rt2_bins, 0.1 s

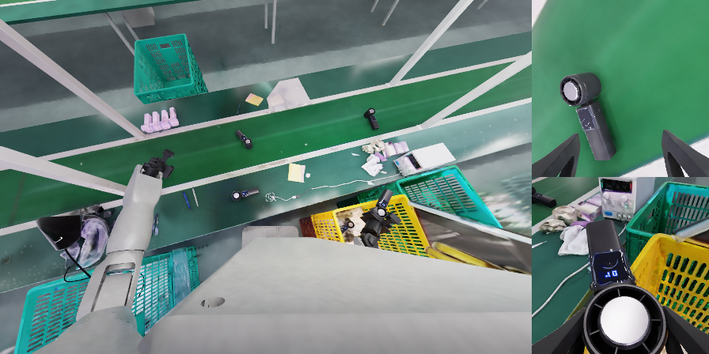R 235 -507 183, 61 -71 -35, -76 -65 -2, 54. L 493 614 146, 47 31 -83, -35 -80 -49, 61. Base. Camera 162 58 918, 33 -1 -94, 0 -100 1

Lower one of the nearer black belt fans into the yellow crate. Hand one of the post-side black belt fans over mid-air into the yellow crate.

0 124 121 128 131 128 121 219 128 139 126 126 131 135 78 128 128 128
